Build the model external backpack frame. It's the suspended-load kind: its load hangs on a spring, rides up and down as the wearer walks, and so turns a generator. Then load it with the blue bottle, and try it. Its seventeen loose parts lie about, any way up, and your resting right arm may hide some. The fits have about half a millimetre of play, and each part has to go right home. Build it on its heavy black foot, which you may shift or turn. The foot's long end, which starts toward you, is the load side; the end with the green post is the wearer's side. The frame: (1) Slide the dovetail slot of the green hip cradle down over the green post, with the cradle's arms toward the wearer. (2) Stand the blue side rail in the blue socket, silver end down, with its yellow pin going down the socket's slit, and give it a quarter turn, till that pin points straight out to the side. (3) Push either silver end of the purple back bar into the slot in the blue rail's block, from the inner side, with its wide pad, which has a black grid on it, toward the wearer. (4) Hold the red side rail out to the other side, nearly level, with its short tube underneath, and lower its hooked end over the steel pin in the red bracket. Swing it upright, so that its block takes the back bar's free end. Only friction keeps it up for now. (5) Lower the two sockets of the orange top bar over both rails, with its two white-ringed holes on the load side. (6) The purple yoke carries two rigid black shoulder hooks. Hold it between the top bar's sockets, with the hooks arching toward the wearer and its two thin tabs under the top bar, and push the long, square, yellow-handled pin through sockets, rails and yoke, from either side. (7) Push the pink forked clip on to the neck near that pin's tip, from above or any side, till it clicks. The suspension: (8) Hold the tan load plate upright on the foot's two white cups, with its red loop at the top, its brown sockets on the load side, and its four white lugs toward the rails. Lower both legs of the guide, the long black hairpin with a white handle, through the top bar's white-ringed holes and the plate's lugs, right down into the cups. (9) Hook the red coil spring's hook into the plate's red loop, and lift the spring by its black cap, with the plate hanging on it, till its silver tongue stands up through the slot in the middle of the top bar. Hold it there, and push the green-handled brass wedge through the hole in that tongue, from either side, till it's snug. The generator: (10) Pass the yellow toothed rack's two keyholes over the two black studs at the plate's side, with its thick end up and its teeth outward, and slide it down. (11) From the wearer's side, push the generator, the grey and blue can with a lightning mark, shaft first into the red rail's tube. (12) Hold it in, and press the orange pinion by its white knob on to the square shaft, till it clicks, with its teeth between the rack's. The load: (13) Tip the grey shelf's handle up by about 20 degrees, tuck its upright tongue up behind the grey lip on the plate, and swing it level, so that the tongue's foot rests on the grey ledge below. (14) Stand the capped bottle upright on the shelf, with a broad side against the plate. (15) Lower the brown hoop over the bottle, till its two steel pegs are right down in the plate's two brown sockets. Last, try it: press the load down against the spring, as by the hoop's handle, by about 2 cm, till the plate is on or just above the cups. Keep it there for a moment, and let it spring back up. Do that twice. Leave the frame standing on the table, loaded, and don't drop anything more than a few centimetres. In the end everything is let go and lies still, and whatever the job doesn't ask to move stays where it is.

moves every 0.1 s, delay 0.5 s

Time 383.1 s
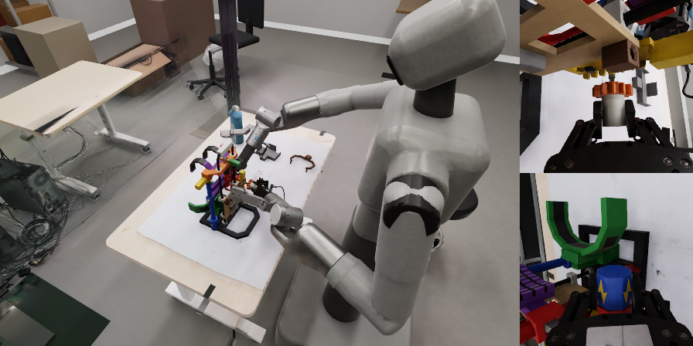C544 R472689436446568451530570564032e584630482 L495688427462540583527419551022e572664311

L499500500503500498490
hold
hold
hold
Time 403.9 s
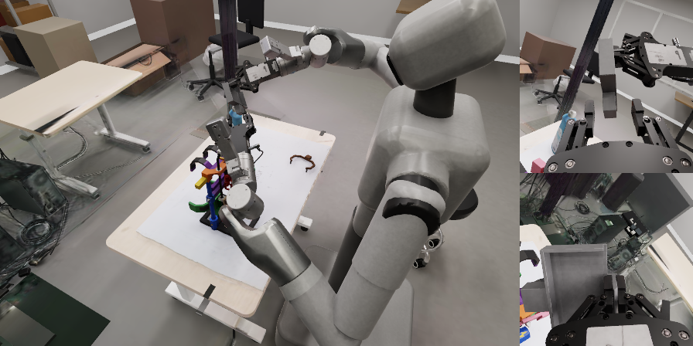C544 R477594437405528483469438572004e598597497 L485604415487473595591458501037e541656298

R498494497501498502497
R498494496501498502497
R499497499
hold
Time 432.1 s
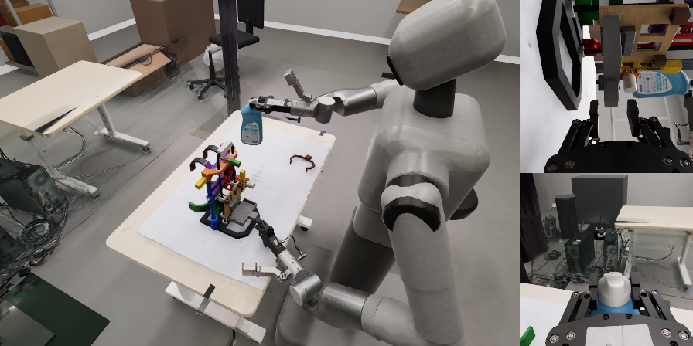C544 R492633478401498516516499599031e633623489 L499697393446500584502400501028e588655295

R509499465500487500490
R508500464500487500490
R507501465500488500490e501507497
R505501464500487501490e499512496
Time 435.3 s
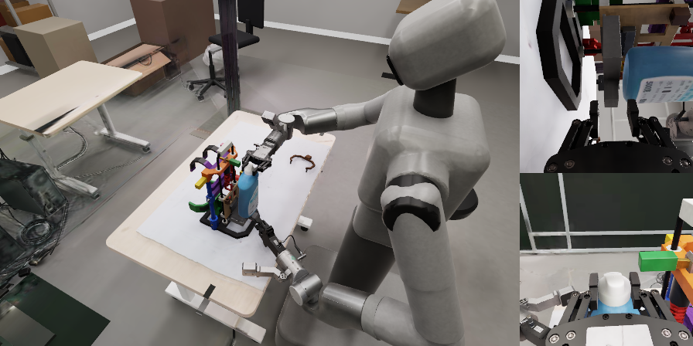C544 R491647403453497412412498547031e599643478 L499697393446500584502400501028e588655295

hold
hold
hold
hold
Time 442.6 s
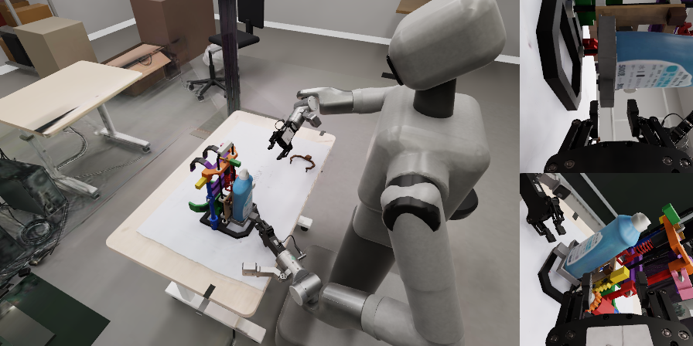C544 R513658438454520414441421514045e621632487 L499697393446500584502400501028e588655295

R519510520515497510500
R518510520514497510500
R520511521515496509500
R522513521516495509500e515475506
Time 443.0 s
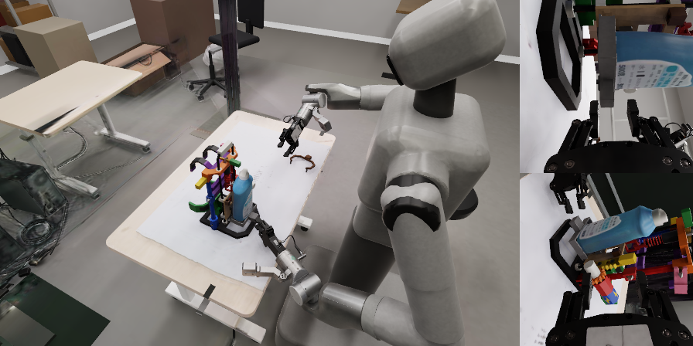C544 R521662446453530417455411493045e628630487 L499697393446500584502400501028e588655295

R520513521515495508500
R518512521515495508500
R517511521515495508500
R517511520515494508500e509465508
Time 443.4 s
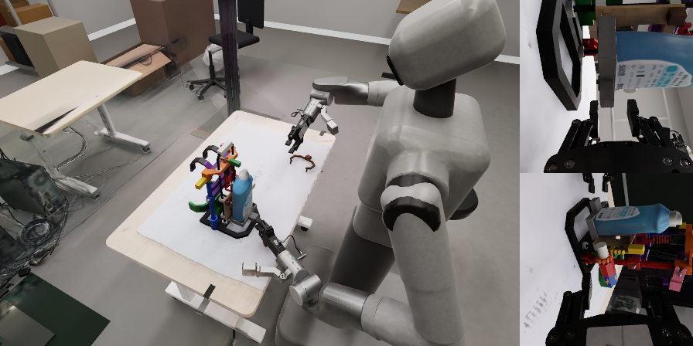C544 R528666454451539422470409473045e635626487 L499697393446500584502400501028e588655295

R517512520515493508500e505456511
R520515521516493506500
R518514520514493506500
R517514520514492506500
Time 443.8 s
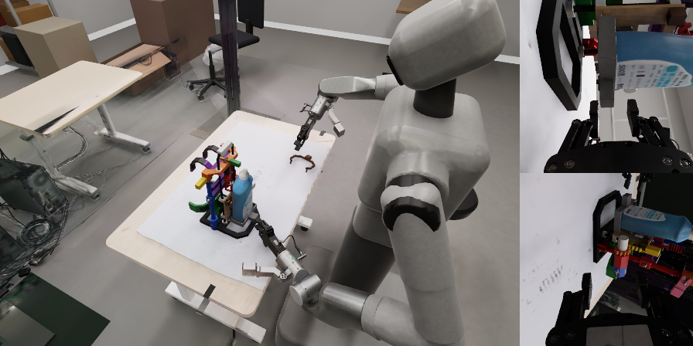C544 R536671463451550429485415450045e640619488 L499697393446500584502400501028e588655295

R515514521515492507500
R515514521515492507500
R516515520514491506500
R515514520514491506500
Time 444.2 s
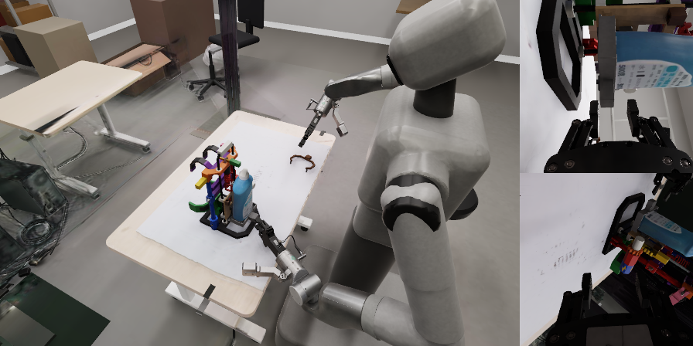C544 R541675471450558436502427432045e643605491 L499697393446500584502400501028e588655295

R512513519514491506500
R512513519514490506500
R510512518513490507500
R510512517512490507500
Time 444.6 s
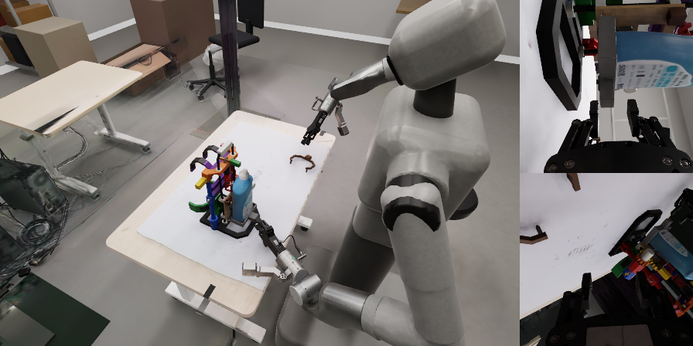C544 R546680479449565443519444419045e642595492 L499697393446500584502400501028e588655295

R509513516512489507500
R509513516511489507500
R507512514510489508500
R506511513511489509500
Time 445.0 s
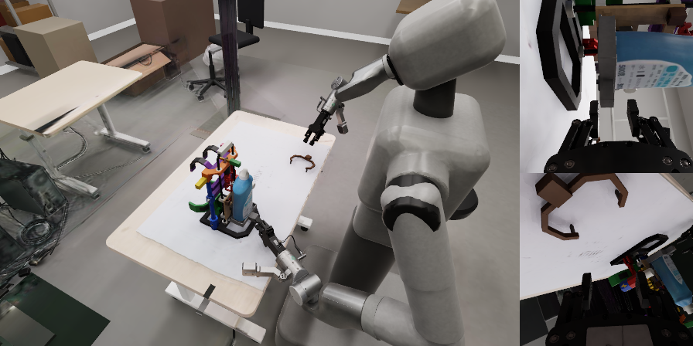C544 R551684487450570449537464414045e640590493 L499697393446500584502400501028e588655295

R506512512510488508500
R508514512509488507500
R502508508505494505500
R502507506501496501500
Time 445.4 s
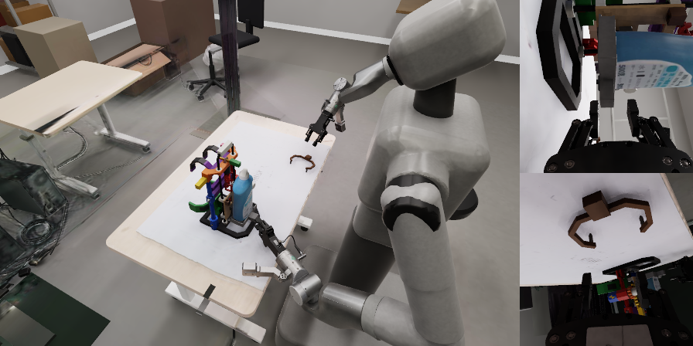C544 R554689493451573453555484418045e641592493 L499697393446500584502400501028e588655295

R503507506500495500500
R500507506499497501500
R499505506500497500500
R500505504e494506502
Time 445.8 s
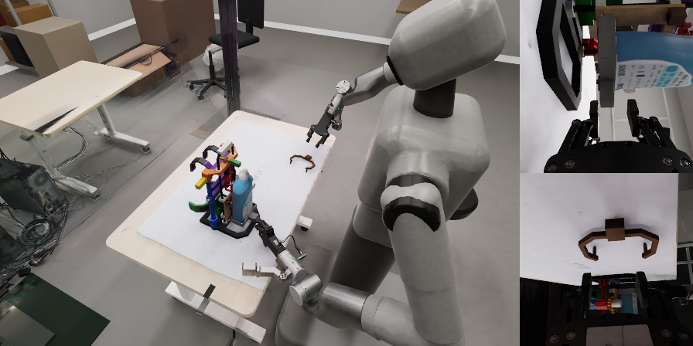C544 R557694497451574454569501428045e643598492 L499697393446500584502400501028e588655295

R499505504500498500500e493501503
R503506505500497499500
R501504505500497500500
R500504503
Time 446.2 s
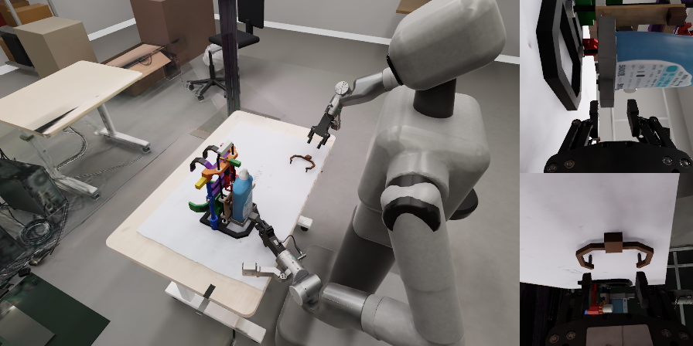C544 R559697499455575451574501433045e644607490 L499697393446500584502400501028e588655295

R499502502
Re497495502
Re498495502
R500500502
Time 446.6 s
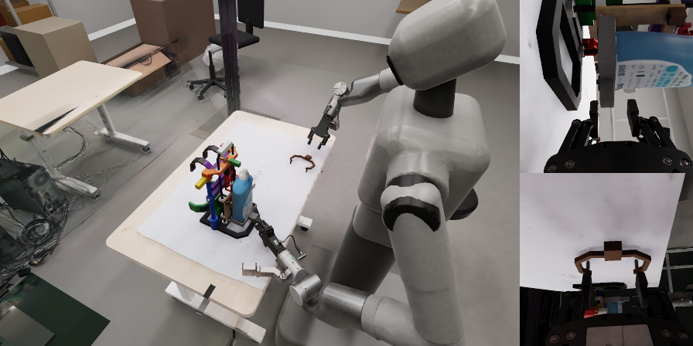C544 R560699500458575449577500436045e641609491 L499697393446500584502400501028e588655295

hold
hold
hold
hold
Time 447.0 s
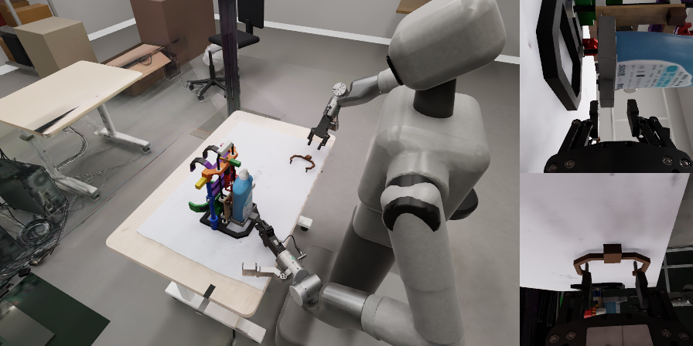C544 R560700500458575448577500437045e641610491 L499697393446500584502400501028e588655295

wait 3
R495508495
R492515490
R491516486
R494510490e494500502
R495508492
R496507494
R495507493
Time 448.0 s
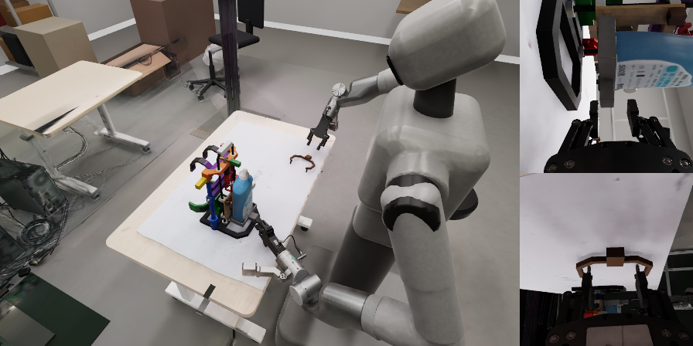C544 R559702500458575449577500436045e640611491 L499697393446500584502400501028e588655295

R496507493
R497506494e495497503
R497505495e494496503
R498505497
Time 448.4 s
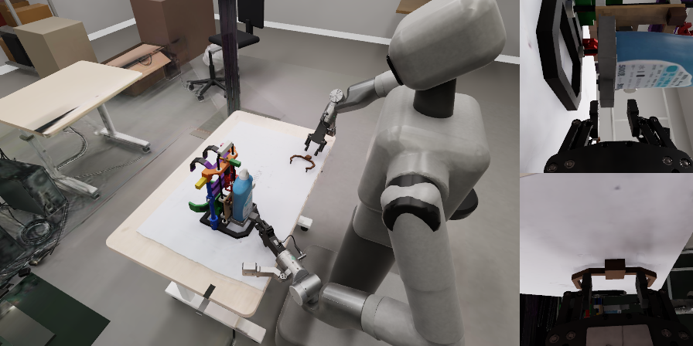C544 R557706497458575449577500436045e638613491 L499697393446500584502400501028e588655295

R497504497
R498504496
R499502498500500500460
R499501499500500500460e498497502
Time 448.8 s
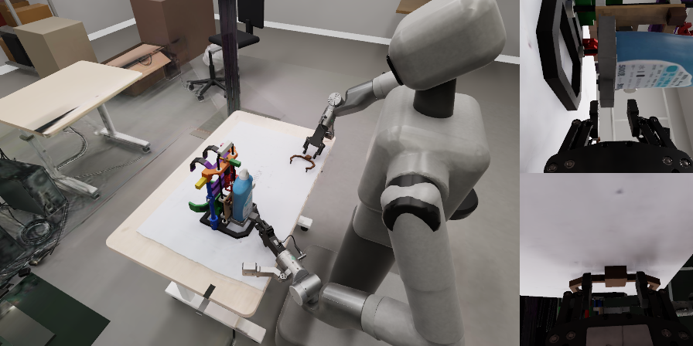C544 R555709494458575449577500436045e637614491 L499697393446500584502400501028e588655295

R500501498500500499468
R501500499500499499479
R501500499500500500479
R501501499500500500479
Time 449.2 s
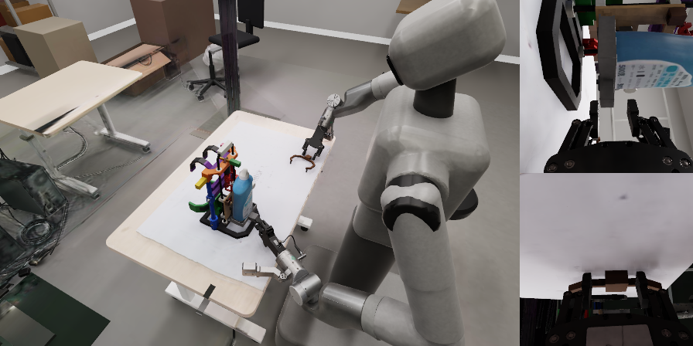C544 R555710494458575449577500436039e636614492 L499697393446500584502400501028e588655295

R501501498
R501501498
R501501498
R501501498
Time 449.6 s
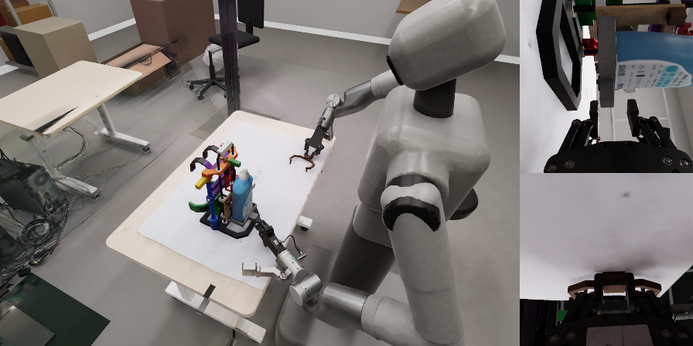C544 R554710494458575449577500436022e635613492 L499697393446500584502400501028e588655295

R501501498
R501501498
R501500498
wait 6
R499486500 L490487490500508500500
R499471501 L480474479501516500500
R492463499 L470472477500516503500
R486464496500501501490 L473478484500514503500
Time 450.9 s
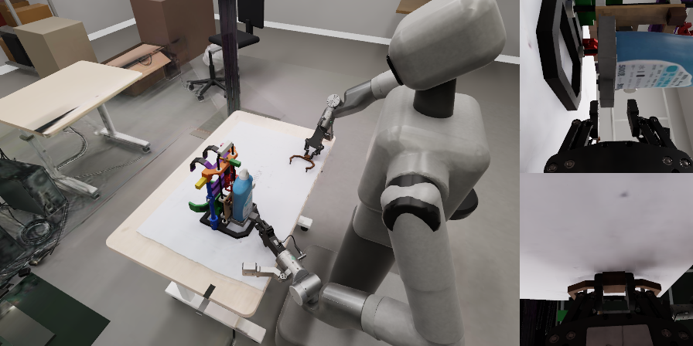C544 R554710494458575449577500436022e636612492 L499697393446500584502400501028e587655294

R484468493 L477484488500512502500
R483469493499501501490 L477486492500511501500
R481468491498501501490 L478487495500512501500
R479467491498501502490 L478487497500512501500
R486479495 L485493498500507501500
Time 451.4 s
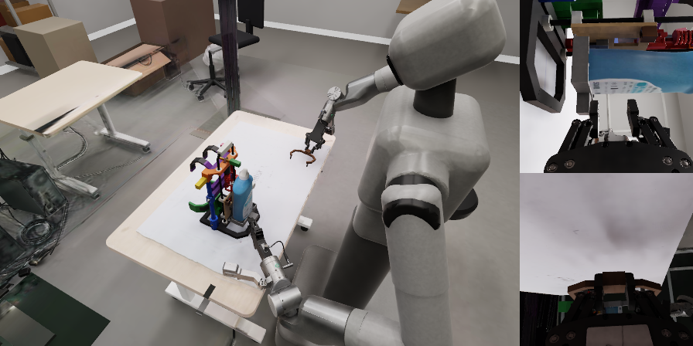C544 R553700493459576449577499436022e638606493 L492688386463499593501400499028e576654287

R487478493500501501490 L486493501501507501500
R485473490499502500490 L487494504500511500500
R481466488498501502490 L480490504500512501500
R488478493 L486493503500507501500e466490502
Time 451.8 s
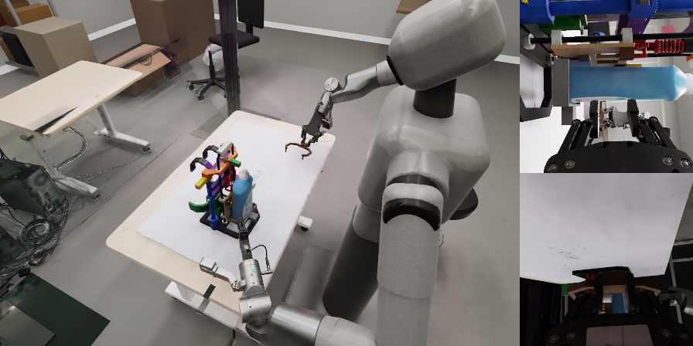C544 R547688489458574448576497435022e639602493 L484683383480498598502400498028e561653284

R489478493499501501490 L487496504500507501500e466488503
R488472489499502500490 L489499505500511500500
R484465486499502502490 L483494506500512500500
R489477491 L487495504500507501500
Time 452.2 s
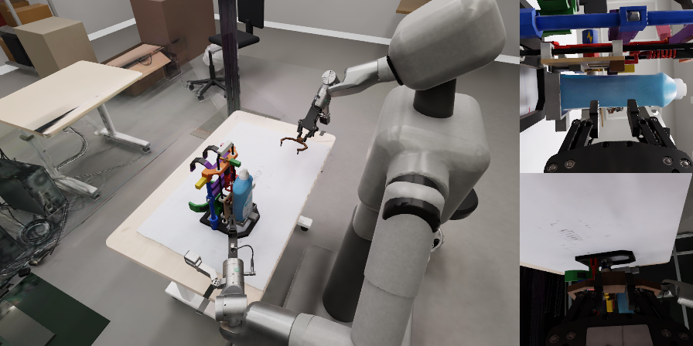C544 R542678485456573447574496433022e639601493 L479680384494497600502400497028e548652286

R491478491499501501490 L493497503e483490502
R491472487498503500490 L500502502e491491497
R488466484498503501490 L501504500
R492478491 L500502500
